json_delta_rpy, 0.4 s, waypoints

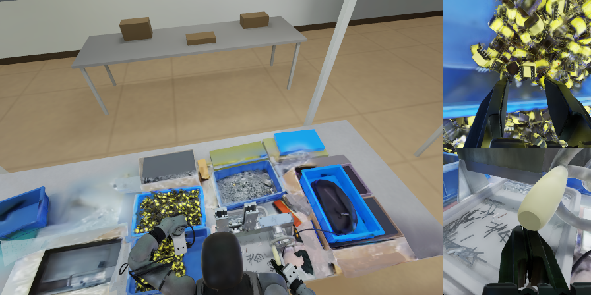R 118 -201 84, 82 53 -22, 55 -84 0, 0. L 239 228 107, -5 33 -94, -27 90 33, 35. Camera -120 5 1100, 67 -3 -74, -8 -100 -3

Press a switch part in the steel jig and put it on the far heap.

{"right": {"rotation": {"roll": 0.1, "pitch": -0.1, "yaw": 0.0}}, "left": {"position": {"x": 0.9, "y": 12.8, "z": -29.7}, "rotation": {"roll": 0.7, "pitch": -0.5, "yaw": 0.3}, "grip": 0.42}}
